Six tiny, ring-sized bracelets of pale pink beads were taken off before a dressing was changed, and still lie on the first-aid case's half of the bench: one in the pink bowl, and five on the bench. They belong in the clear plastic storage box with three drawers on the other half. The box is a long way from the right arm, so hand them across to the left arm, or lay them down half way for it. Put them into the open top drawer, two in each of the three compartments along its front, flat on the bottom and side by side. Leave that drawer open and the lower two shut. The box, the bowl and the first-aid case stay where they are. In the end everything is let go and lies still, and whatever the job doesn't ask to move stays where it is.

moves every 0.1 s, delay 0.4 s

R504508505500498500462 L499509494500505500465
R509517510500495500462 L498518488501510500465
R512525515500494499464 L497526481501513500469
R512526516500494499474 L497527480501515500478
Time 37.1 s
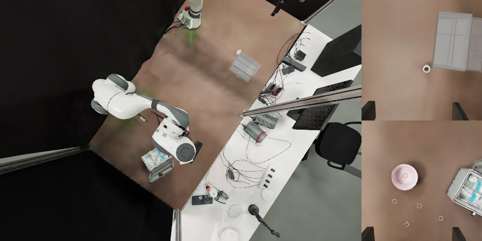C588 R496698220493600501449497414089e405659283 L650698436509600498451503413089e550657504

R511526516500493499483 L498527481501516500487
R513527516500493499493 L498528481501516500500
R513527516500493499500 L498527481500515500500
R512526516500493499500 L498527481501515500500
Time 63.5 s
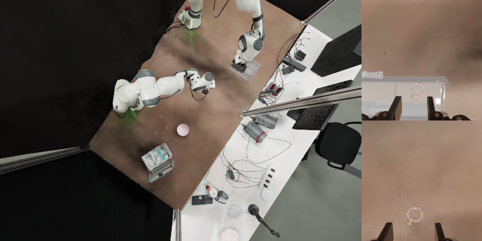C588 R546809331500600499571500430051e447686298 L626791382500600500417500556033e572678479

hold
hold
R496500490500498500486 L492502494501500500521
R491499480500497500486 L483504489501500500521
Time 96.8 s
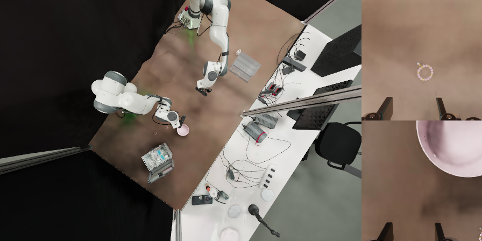C588 R478809257500600500460500408051e404658285 L550809333500600501419499558054e551703447

R488499489500497500500 L503499500
R488499488500496500500
R484499483500497500500
R490500490
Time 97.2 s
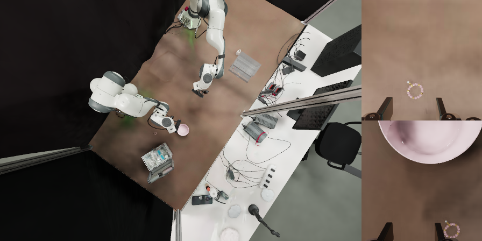C588 R470809247500600500466500406051e401657285 L546810331500600501418500558054e548706445

R495500495500499500500
R494499494500498500500
R492499492
R493499493499499500500
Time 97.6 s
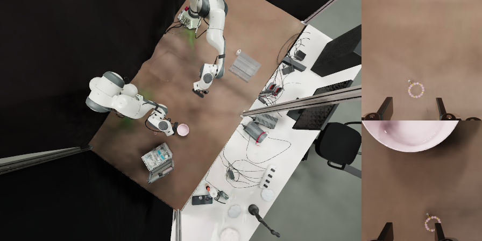C588 R465809242500600500471500404051e400657285 L546810331500600501419500558054e549706445

R495499496
R494500495500499500500
R494500494500498500500
R495499494
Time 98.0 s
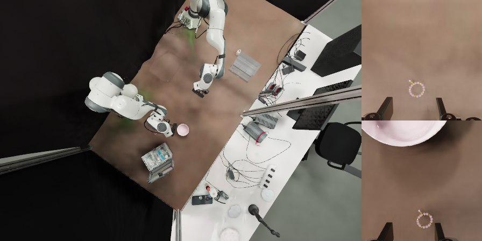C588 R463809240500600500473500404051e399657285 L546810331500600501419500558054e549706445

R497499497
R499499498
R499500500
hold
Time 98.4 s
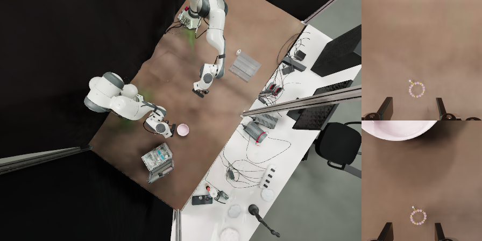C588 R461809238500600500475500403051e399657285 L546810331500600501419500558054e549706445

R499512500 L500512501500501500500
R499523499 L501524502
R499529499 L501528501499502501500
R500523498 L502522499
R501513498 L501512499
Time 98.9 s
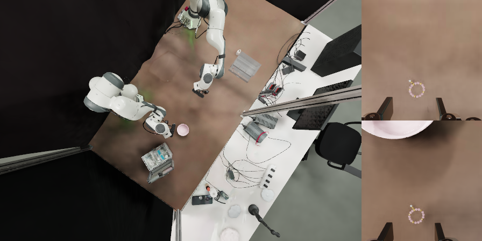C588 R460810238500600500475500403051e400658282 L546811331501600501419500558054e549707445

R501509500 L500509500
R501506499 L500506499
R500504499 L501503499
R501501499500500500460 L501500499500500499460
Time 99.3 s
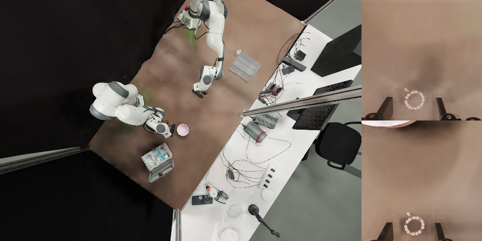C588 R460820238500600500475500403051e404661274 L546820332499600501420499559054e550711444

R500501500500500500460 L500501500500500499460
R500500500500500500460 L500501500500500500460
R500500500500500500461 L500502501500500500460
R500500500500500500471 L500502502500500500468
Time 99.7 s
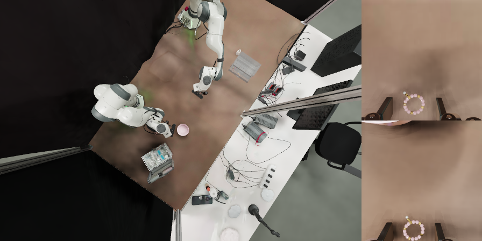C588 R460821238500600500475500403049e405662272 L546822332500600500420499560051e550712443

R500500500500500500475 L499503502501500500476
R500496500500500500475 L499498502501500500476
R500491500500500500475 L499494502500500500476
R500482500 L500484501
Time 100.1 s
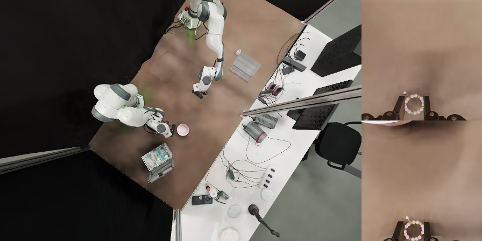C588 R460821237500600500475500403025e405662272 L547821331500600500420500559025e549712443

R499476501 L501475500
R499474501 L501472501
R499475502 L500475501
R499486501 L499487501
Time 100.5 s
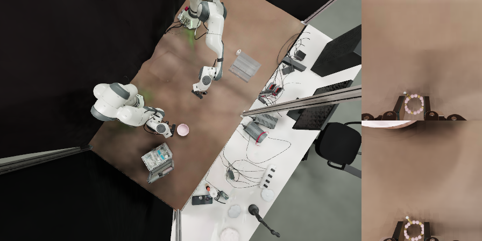C588 R460818237501600500475500403025e403660276 L546819331501600500420500560025e549710444

R499496501 L500495501
R499503501
hold
hold
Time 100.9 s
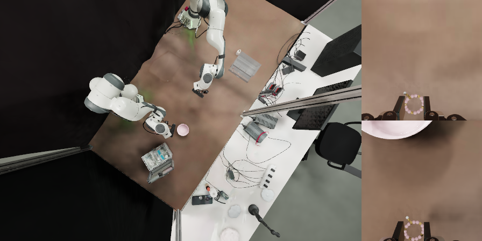C588 R461808237501600500475500403025e399657284 L546809331501600500420501559025e549706445

hold
hold
hold
hold
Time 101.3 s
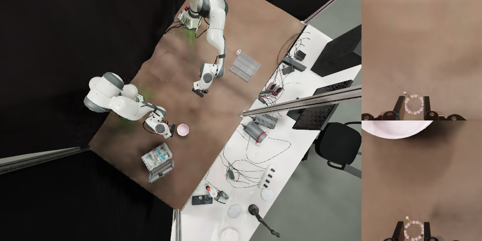C588 R460809238500600500475500403025e398657285 L546810332501600500420500559025e549705445

hold
R507500508 L510498504
R514500515 L519496509
R522501523 L529494513
R523501524 L529493514
R523502524500499501490 L528493514500499501490
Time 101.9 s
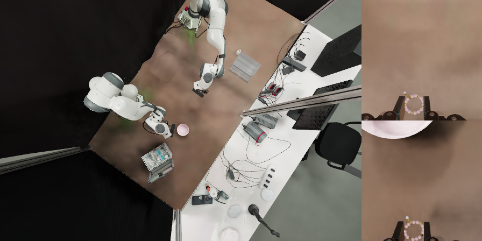C588 R461809238500600500475500403025e399657285 L547809332501600500420500560025e550704446

R523501524 L528494514
R524501524 L529494514
R523501524 L528494513
R523502524 L527493513
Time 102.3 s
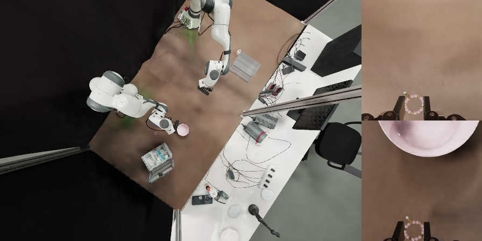C588 R470809248500600500476500403025e401657286 L560807338500600500419500559025e555699450

R523502524 L528493513
R524502524501499500490 L529494514
R523501524 L529494514
R523501524 L529494514
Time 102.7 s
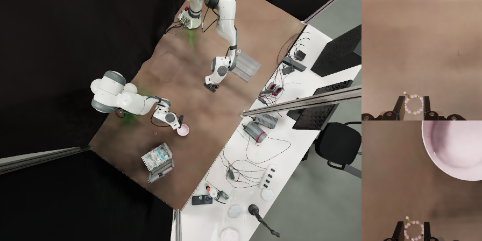C588 R480809259500600499476499403025e405658285 L573804344500600500419500559025e560694455

R523501525 L529493513500499500490
R524502524 L529493513
R524502524500499501490 L528493513
R523502524 L528494514
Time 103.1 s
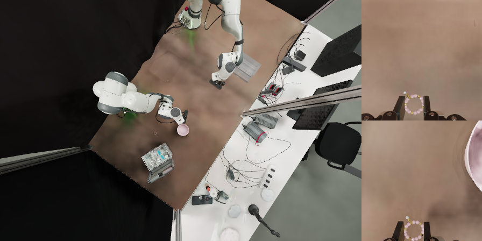C588 R489809270500600500477500403025e409660284 L586801350500600500419500559025e565691460

R523501524 L529494514
R523501523 L530494514
R523502523 L530493513
R523503523500499500490 L529493513
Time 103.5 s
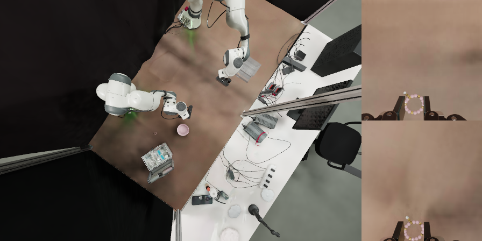C588 R499810280500600500478500402025e415663283 L598798356500600500418500558025e568689464

R523502523 L529494513
R523502523 L529495513501499500490
R524502523 L530496513
R524503524 L530496512
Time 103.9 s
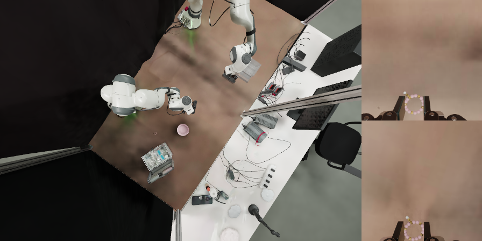C588 R509810291500600500479500402025e421666283 L611795362500600500418500558025e572688468

R524502523499499501490 L530498513
R523502523 L531499513
R523502523 L531500512
R523503523 L530500512
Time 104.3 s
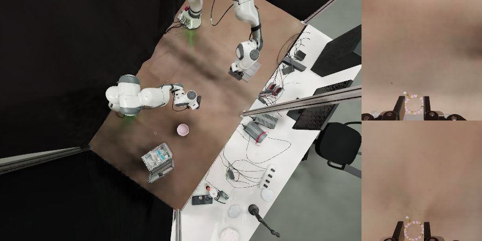C588 R518810302500600501479501402025e428670284 L624793368500600501418500557025e575688471

R524503522 L529500512500499500490
R524502523500499500490 L524504510
R524502524 L519508507
R523503523 L510516502
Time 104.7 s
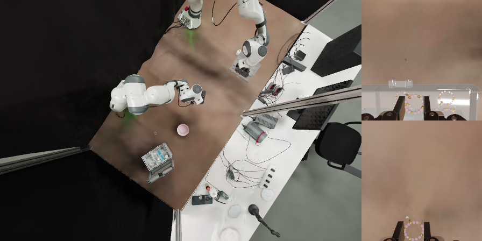C588 R528810312500600500480500402025e435675287 L637793374500600501418500557025e579690473

R524503523 L505519500
R523507523 L502519500
R522511522499499501490 L502516500
R514520513 L502511500
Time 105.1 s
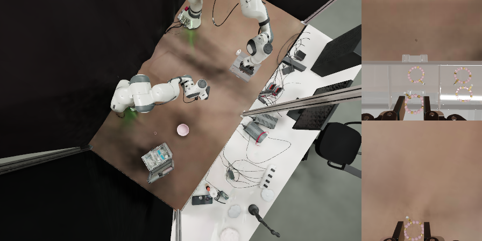C588 R537810323501600500481501402025e442681290 L645796378499600500417499556025e582692474

R508524505 L502510500
R502521499 L502506500500500499514
R501514500 L502504499500500499508
R500507501500500500526 L501501500500500500508
